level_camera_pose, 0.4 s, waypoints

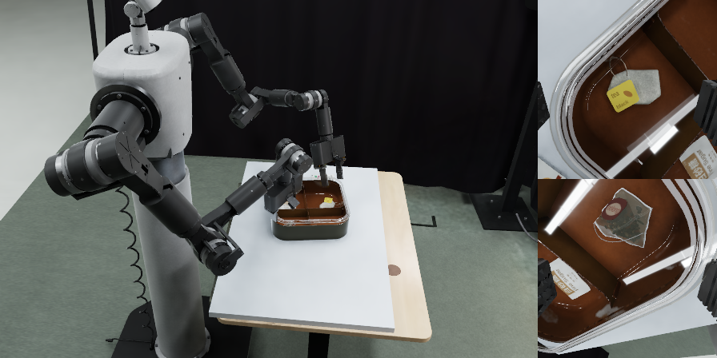R 46 1063 1379, 1 97 25, -67 19 -72, 80. L 221 1058 1546, 16 91 -39, -66 -19 -72, 80. Camera 1159, 0 56 83, 100 0 0
R512766595501597525433519428080 L555765636516591461434481428080

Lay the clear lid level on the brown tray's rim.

R511768594500597525433519428080 L555767637516591462434481427079
